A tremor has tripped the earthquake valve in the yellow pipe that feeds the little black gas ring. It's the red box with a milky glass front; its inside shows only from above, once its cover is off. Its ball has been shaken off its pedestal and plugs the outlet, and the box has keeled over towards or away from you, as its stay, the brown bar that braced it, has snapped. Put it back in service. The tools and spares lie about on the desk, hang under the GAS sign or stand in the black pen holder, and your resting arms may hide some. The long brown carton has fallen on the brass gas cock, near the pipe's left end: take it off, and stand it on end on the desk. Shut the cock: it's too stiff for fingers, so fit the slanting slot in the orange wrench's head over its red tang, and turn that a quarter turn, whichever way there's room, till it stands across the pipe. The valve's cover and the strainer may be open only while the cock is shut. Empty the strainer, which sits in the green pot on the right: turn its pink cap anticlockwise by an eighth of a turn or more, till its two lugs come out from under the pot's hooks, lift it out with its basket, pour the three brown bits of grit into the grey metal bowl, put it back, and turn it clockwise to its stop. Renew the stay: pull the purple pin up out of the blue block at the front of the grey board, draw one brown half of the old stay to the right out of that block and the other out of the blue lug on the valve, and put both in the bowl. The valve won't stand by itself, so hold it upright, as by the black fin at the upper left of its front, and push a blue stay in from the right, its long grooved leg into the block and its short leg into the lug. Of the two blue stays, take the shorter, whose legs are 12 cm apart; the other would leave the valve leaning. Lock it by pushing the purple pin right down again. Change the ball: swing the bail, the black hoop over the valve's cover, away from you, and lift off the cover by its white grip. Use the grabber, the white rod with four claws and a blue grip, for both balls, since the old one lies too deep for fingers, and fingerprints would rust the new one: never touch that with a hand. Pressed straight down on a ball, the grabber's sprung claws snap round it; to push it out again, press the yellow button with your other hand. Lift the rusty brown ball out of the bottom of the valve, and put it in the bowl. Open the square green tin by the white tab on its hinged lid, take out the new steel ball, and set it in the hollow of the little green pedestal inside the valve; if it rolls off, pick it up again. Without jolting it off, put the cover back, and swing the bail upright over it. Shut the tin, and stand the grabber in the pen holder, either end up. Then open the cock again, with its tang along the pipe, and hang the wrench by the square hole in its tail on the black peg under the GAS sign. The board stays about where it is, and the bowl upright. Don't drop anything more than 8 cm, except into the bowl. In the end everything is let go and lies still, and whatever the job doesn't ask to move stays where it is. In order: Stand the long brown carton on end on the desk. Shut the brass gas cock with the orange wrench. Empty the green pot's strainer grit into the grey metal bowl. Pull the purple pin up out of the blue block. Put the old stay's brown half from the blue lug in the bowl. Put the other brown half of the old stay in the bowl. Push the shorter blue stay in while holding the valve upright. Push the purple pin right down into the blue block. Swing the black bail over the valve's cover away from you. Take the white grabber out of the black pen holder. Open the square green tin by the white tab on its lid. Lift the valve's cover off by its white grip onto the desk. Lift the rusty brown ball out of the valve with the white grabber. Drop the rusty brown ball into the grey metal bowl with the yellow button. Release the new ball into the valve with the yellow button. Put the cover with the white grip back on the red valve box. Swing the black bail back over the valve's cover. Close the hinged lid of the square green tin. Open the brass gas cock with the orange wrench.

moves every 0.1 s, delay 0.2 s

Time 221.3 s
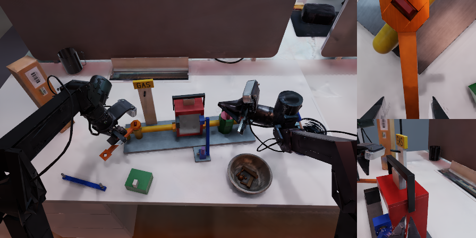C551 R524641371408507538538500593000 L443662359513598514575499434034

R490508493500498496500 L500504501500499501472
R491495498 L499502501500499501484
R491494498 L500502500500499500492
R490494498 L502498495494493504492
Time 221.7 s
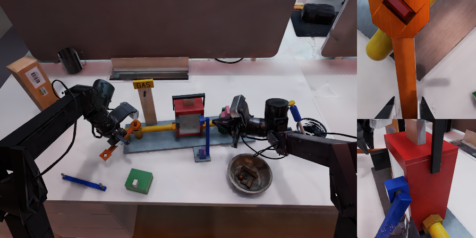C551 R521650368408518535536501593000 L443663359513598514575500434014

R491494498 L505495490487486508492
R492494498 L512496488488478506490
R494494498 L518498489493472501490
R495495498 L522500489496468497490
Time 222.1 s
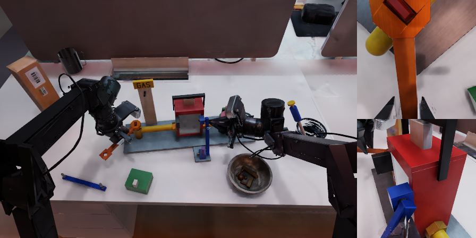C551 R518650368408518535536500593000 L444661358502600507582503443014

R496495498 L525501491497467496490
R496495497 L526501493498467496490
R496495497 L526501495499468496490
R507491493 L527500497499468496490
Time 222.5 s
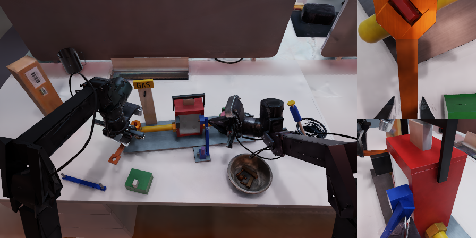C551 R518650368408518536536500593000 L449661355499600505595503470014

R518487489500498501500 L527500499500468496490
R525479488499498501528 L527500502500468495490
R529476490499499500528 L527500504500468495490
R521478491500499500540 L527500507501468494490
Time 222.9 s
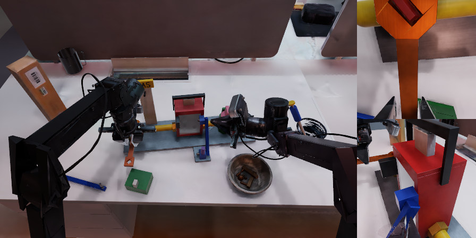C551 R521646366408517535535500594004 L455661354496600505600503505014

R514482493500499500525 L527500509502468492490
R507490497500499500512 L526500512503467492490
R503495498 L525500514504467491490
R501498498 L523499516504467492490
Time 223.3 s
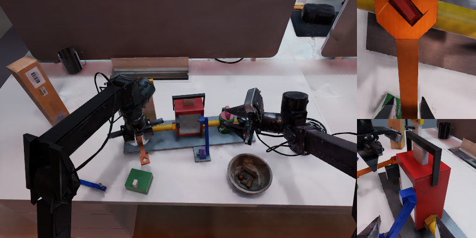C551 R529638364408517535536500593049 L462661356496600504591502542014

R501498498 L522499518504466493490
R501498499 L521499520504466494490
R501498499 L519499522504467495490
R501498499 L516499521504474496490
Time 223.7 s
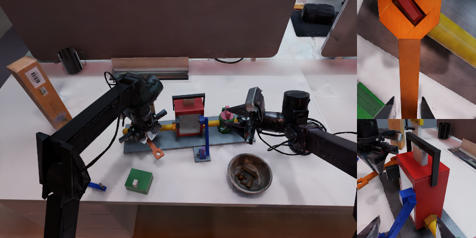C551 R529638363408517535535500594049 L468661359497600505570499571015

L513499520505480496490
L510499516505487496490
L508499514505492496490
L504499508506502496490
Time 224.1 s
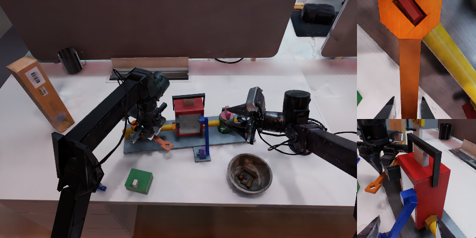C551 R529637363408517534535500594049 L471661363496600504554499584015

L502499503506511496490
L500499500505513497490
L499499497503512498490
L498495497501507499490
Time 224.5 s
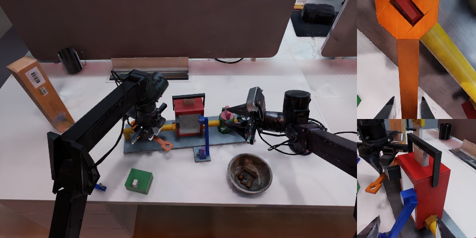C551 R529637363408517534535500594049 L470662362499600507561495579014

L499490497
L499483498
L499479498
L499482499
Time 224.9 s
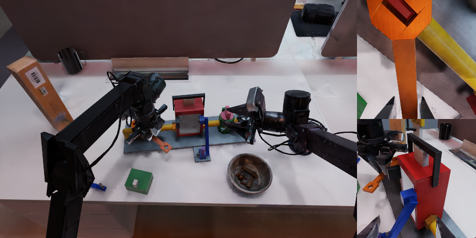C551 R529637363408517534535500594049 L470659361500600508565494576014

L498488499500500501490
L498495499
L498498499
hold
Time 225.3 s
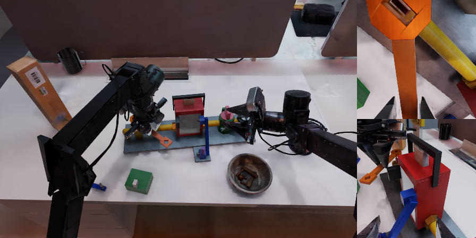C551 R529637363408517534535500594049 L471654362502600508565492576014

L498500500
L498500500
L498500500
L498500500
hold
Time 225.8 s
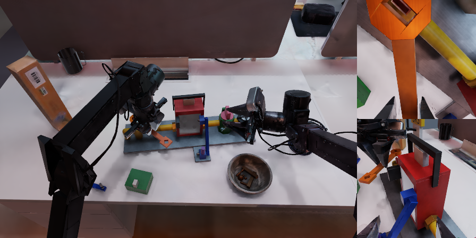C551 R529637363408517534535500594049 L471654361502600508565493576014

L496495509512490498490
L495491518523480495490
L494483524532473490490
L493480524535471487490
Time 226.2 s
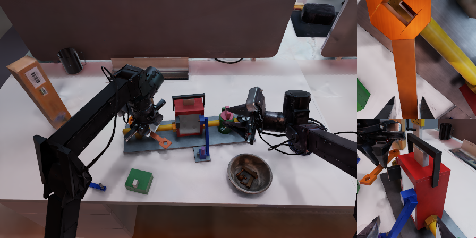C551 R529637363408517534535500594049 L469654362501598518557485581014

L491482521533471485490
L491481520532472483490
L491480519531473480490
L491479517532474478490
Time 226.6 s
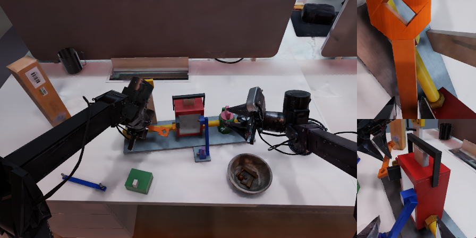C551 R529637363408517534535500594049 L465651366503586550526451583014

L490478517532475476490
L490477516531477474490
L490477515531479472490
L490477513531480471490
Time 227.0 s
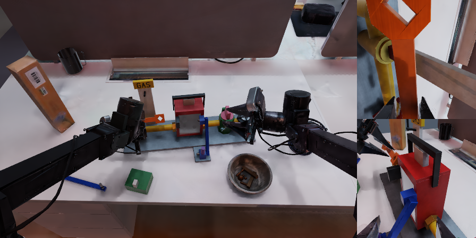C551 R529637363408517534535500594049 L461648370502563578485423563014

L490478512530481470490
L490479511529483469490
L492487507522488475490
L494492505516492482490
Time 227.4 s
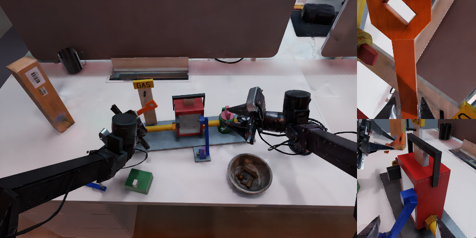C551 R529637363408517534535500594049 L456644374496531595441422523014

L497493503510496490490
L499493501506498495490
L500493501504500498490
L501495501503500498490
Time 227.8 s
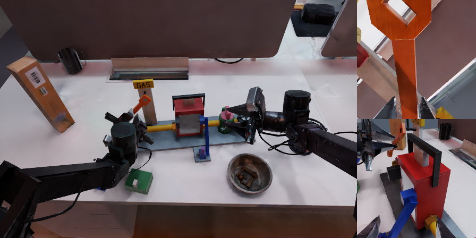C551 R529637363408517534535500594049 L455643375492521597430429510014

L501495501
L500496500
L500497500
L500498500
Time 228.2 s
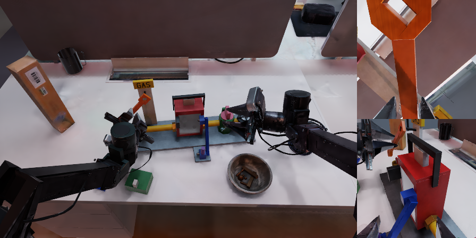C551 R529637363408517534535500594049 L455642376492520598429430508014

L501498501
hold
hold
L500500502
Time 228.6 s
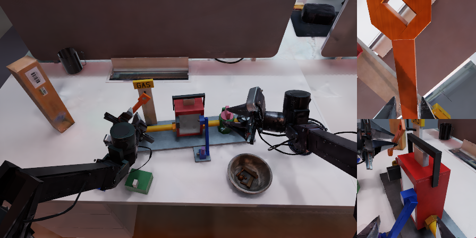C551 R529637363408517534535500594049 L455642376492519598428431508014

L500500503
L499500505
L499500507500499500490
L499500509
L499501509
L497503510499498501490
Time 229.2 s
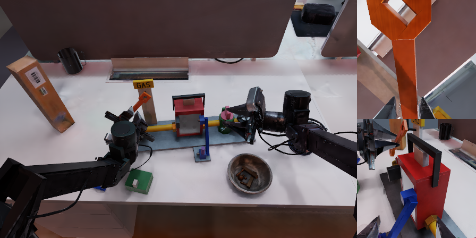C551 R529637363408517534535500594049 L455642378493519598428431508014

L498504511
L498503509
L498503506
L499502503
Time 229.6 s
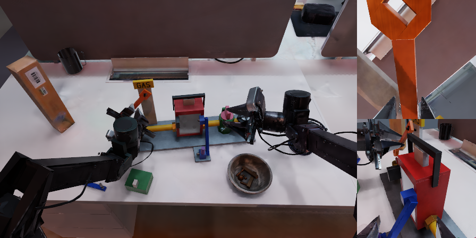C551 R529637363408517534535500594049 L455643382491519598428431507014

L499501502
hold
hold
hold
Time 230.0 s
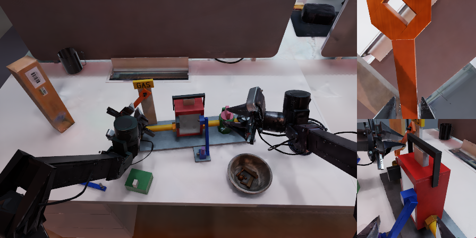C551 R529637363408517534535500594049 L455643382490519598428431506014

hold
L501500503507498496490
L503499505513497491490
L504502505515496485490
L506504504514496482490
L508505502509498480490
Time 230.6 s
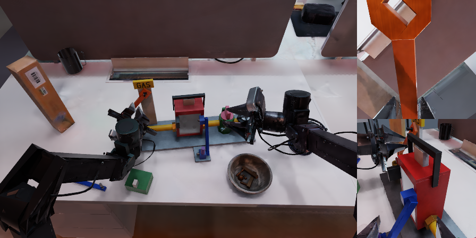C551 R529637363408517534535500594049 L455645384489512599424435500014

L509504501505499478490
L510504500503500477490
L510504500503500477490
L510504501504500479490
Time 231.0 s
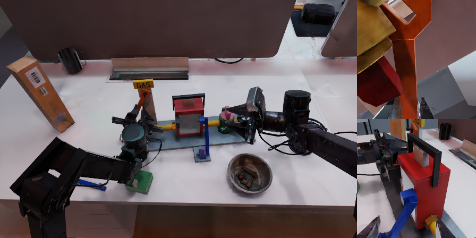C551 R529637363408517534535500594049 L459648385489506599409459492014

L509503501504500480490
L507502501503500485490
L506502500502500490490
L503501500502500494490
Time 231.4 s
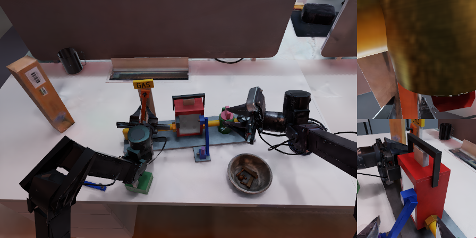C551 R529637363408517534535500594049 L462649386490505599403479491014

L502501499501500497490
L501500499501500499521
L501500499500500499521
L501500499500500499515
